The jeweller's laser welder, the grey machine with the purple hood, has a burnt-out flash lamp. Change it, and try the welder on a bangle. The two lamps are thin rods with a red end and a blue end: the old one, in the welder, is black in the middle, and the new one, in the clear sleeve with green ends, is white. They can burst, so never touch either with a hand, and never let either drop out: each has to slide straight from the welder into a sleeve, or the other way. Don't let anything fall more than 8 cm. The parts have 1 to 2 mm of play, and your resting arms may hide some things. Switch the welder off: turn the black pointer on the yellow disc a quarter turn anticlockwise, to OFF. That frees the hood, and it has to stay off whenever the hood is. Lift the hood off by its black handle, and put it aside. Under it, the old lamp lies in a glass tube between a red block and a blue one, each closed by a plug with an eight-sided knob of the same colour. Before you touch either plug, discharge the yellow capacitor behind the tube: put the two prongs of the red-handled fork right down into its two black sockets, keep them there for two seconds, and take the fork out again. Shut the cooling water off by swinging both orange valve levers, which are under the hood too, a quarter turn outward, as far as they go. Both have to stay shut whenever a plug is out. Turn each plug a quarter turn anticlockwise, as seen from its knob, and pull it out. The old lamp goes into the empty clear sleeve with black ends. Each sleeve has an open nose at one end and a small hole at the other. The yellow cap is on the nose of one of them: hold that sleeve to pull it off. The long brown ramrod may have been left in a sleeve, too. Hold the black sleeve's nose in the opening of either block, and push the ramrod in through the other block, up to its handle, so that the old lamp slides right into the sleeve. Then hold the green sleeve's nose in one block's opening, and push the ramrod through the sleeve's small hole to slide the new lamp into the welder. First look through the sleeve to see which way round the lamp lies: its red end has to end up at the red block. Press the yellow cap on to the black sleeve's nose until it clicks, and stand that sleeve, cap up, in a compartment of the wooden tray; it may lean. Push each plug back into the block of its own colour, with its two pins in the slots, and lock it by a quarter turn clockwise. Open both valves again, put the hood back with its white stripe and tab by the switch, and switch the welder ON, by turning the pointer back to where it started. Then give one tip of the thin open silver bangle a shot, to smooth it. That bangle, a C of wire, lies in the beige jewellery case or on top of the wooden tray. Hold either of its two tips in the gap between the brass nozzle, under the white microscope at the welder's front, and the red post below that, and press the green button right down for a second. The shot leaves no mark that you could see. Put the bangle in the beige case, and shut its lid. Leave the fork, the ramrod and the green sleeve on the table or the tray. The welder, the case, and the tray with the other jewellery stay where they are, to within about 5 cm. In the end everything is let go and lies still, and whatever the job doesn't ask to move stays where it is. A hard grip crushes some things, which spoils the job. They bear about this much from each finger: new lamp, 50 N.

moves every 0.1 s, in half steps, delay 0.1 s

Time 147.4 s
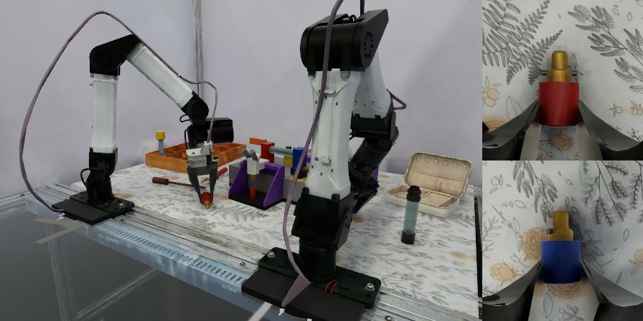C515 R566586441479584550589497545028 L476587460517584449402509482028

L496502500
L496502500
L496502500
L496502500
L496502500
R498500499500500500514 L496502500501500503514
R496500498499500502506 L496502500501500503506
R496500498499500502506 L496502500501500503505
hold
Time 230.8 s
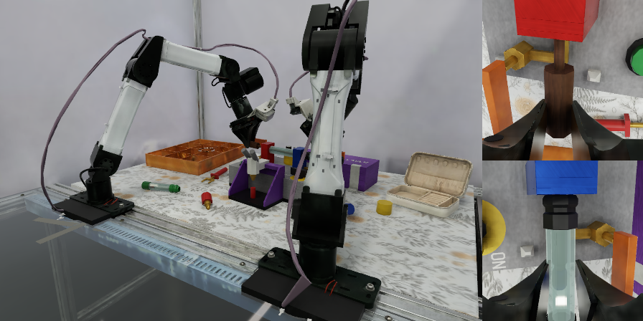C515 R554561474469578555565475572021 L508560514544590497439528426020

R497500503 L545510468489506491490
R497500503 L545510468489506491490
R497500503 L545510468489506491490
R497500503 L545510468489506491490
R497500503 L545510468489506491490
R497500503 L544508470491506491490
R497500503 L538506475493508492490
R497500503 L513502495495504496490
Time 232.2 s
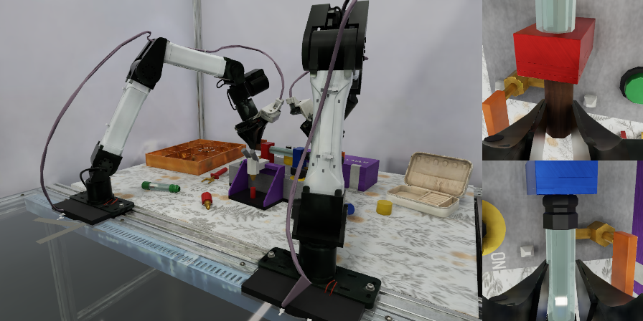C515 R554561474469578555565475572021 L512561510545589494438526426020

R497500503 L509500500496504494490
R497500503 L509500500496504494490
R497500503 L509500500496504494490
R497500503 L509500500496504494490
R497500503 L501500507496504494490
R497500503 L492500514496504494490
R497500503 L485500519496504494490
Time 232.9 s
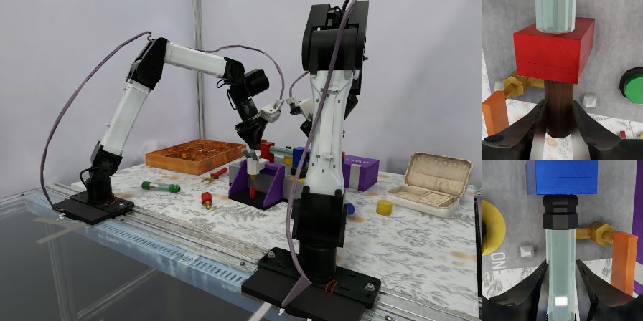C515 R554561474469578555565475572021 L512561510545589493438526426020

R497502503 L477500527
R497500503 L464500536
R497500503 L452498544
R497500503 L435496556
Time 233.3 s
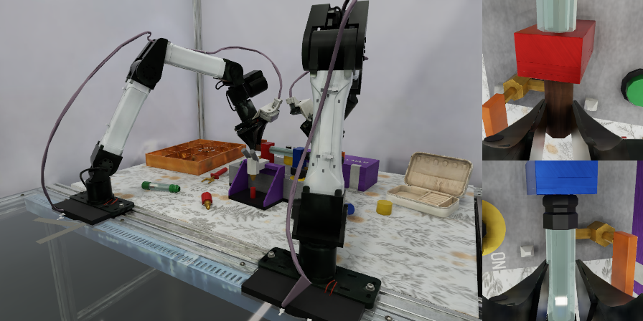C515 R554561474469578555565475572021 L512562510548587490438525426020

R497500503 L419492569505500502490
R497500503 L404490575508498506490
R497500503 L392490583513494510490
R500502500 L388490588514494513490
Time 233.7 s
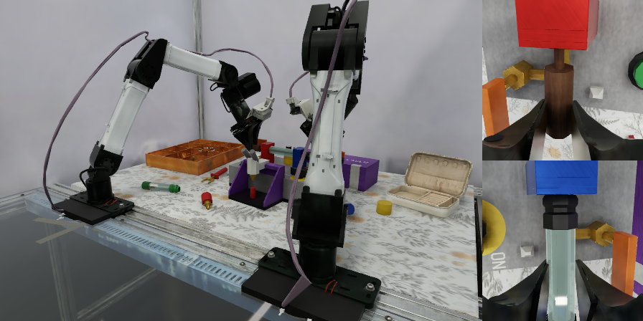C515 R554561474469578555565475572021 L509563515551585485436525427020

R506502496 L390490584514494513490
R510502493503498503490 L391492580514494513490
R514502489 L389490579515494511490
R517502486 L390490578515494511490
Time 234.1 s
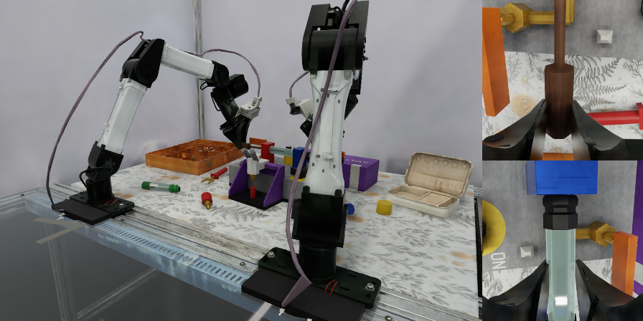C515 R554561474469578555565475572021 L500563524551585485436525427020

R520502480 L392488574515494511490
R517502481 L407486559512494512490
R521502477 L415488552512494512490
R525502474 L420486545512494512490
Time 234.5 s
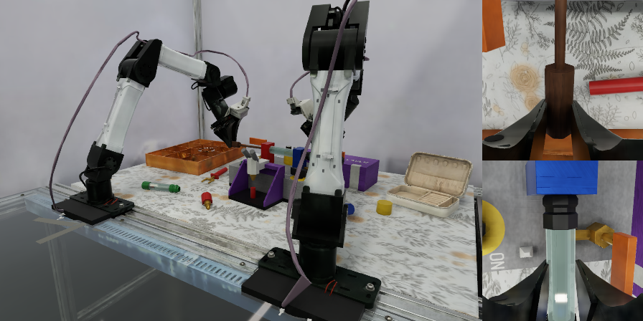C515 R554561475468577556564474572021 L492563531551585486437526427020

R528502471 L423486544510494511490
R529502469 L424486542509494513490
R530500468 L427486535508494512490
R531500466 L438486525508496512490
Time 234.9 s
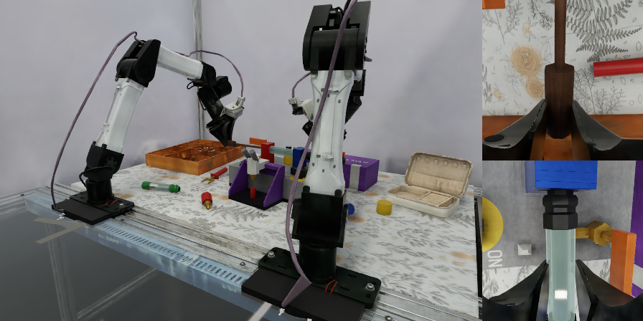C515 R555561474467576556563474573021 L488563535551585488437527427020

R533500462 L446488517508496512490
R533500460 L448488514507496514490
R530502459 L448488514505496513490
R523502460495502502490 L449488512505496513490
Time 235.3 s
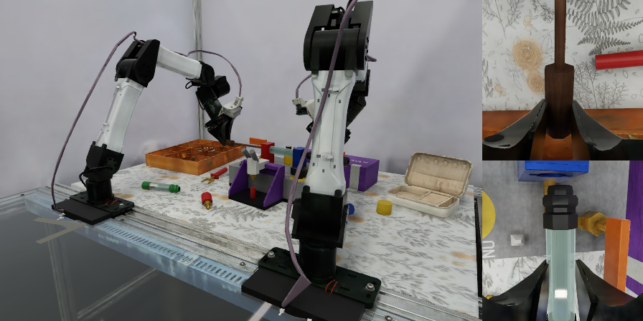C515 R558561474468575557563472572021 L487563536552585488437528427020

R515502461494500504490 L450488514505494513490
R511502461494500504490 L450490514505494513490
R510500463492502503490 L450490514505494513490
R511502461491502505490 L450490514505494513490
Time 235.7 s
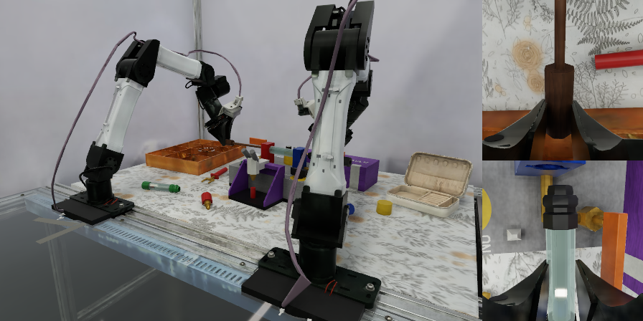C515 R559561473468575558563471572021 L487563536551585488437528427020

R511502461491504505490 L450490514505494513490
R511502461491504505490 L450490514505494513490
R513502462492504503490 L452490513506494511490
R513502462491504505490 L462490511507496510490
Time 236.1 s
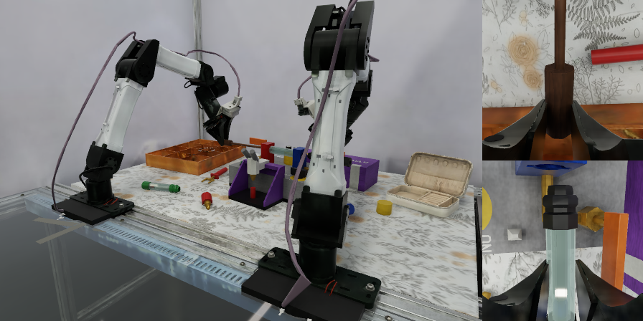C515 R559561473468575557563471573021 L484563537550586488437526427020

R513500462491504505490 L477490507507498508490
R513502462491504505490 L487494501506500505490
R512500464492504503490 L489498500504500506490
R512500464492504503490 L491498500505500504490
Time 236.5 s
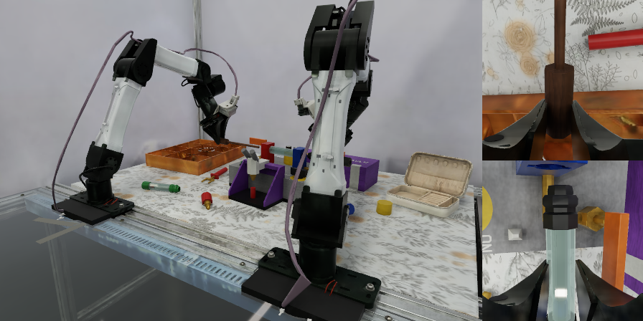C515 R559561473468575557563472573021 L482562538549587489438526426020

R512500464492504503490 L491498500505500504490
R512500464492504503490 L491498500505500504490
R512500464492504503490 L491496500505500504490
R511500466494502504490 L491498500505500504490
R506498472 L491498500505500504490
R497494481 L491498500505498504490
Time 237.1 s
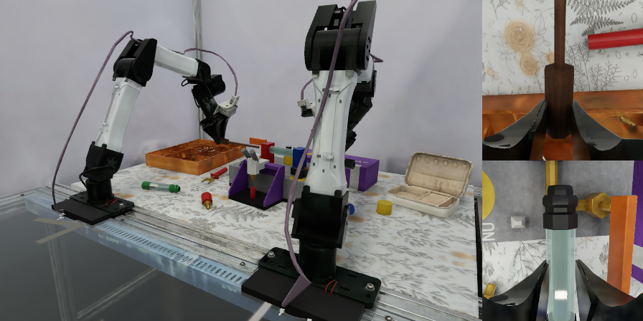C515 R561563470468577556564475572021 L482562538549587489438526426019

R493488490 L491498500505498504490
R492488494 L491498500505498504490
R494486495 L491498500505500504490
R494486495 L491498500505500504490
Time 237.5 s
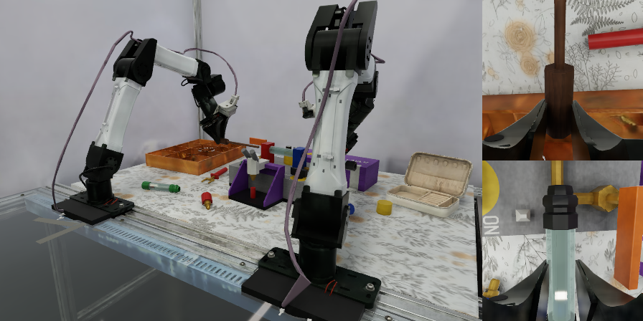C515 R561563469467577555564476573021 L482562538549587489438526426019

R494486495 L491500500
R494486495 L494502499
R494486495 L494502499
R494486495 L494502499
R495486496 L494502499
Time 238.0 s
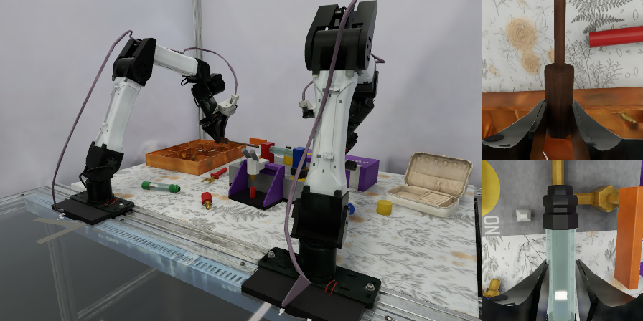C515 R561563469467577555564476573021 L481561538549587490438527427019

R496490498 L494502499
L494502499
L495502498
L495502498
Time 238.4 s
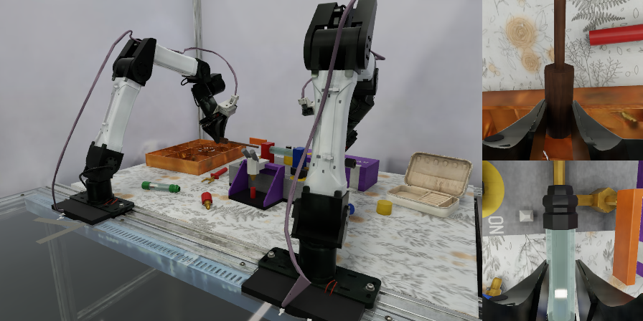C515 R560561469467576556564475573021 L481561538548587491438527427019

L497502497
L497506497
L498506495
L498506495
R495472502 L491496505506500496490
R488442503 L484486515514500489490
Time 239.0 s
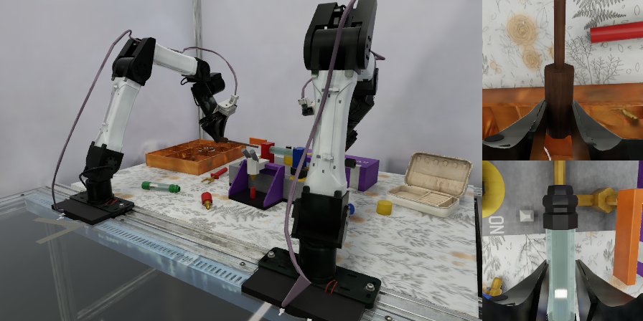C515 R560561469467576555564475573021 L481561539548587492437527427019

R482414505 L480476524522500481490
R487416509 L487476529519500482490
R481412509503498499490 L492472536522502479490
R472414503 L497476536522504475490
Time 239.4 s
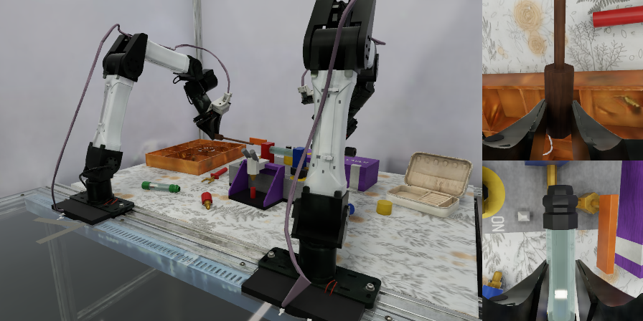C515 R560552469467576556563474573021 L477557540552585499440536429019

R469406506 L493480534523506473490
R474428504 L497482527517504477490
R468438503494502504490 L500474533520506474490
R461444504490502507490 L501476531524506471490
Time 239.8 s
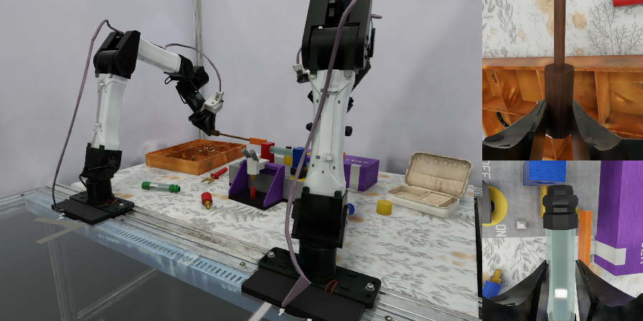C515 R556539471466575557561472574021 L473554544558581507443547433019

R453428512489500506490 L492480532525506469490
R463446514491502505490 L497482527520506474490
R458464514486502507490 L498476534523506473490
R451478511481504507490 L498478534526508472490
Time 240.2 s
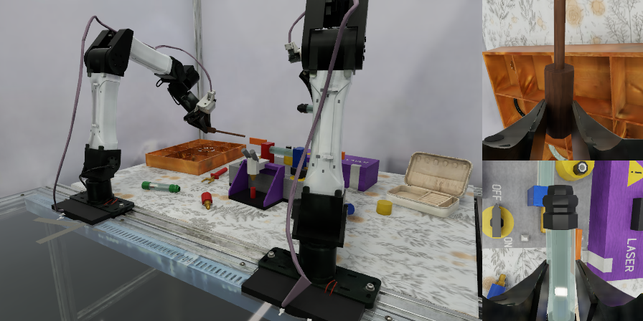C515 R550526473463573557560472575021 L470552548565574514447558438019

R442466522481504507490 L488484532527508470490
R453472521486504502490 L491486529522506475490
R452480520484506502490 L492482532526508472490
R450492519482508501490 L494482532528510471490
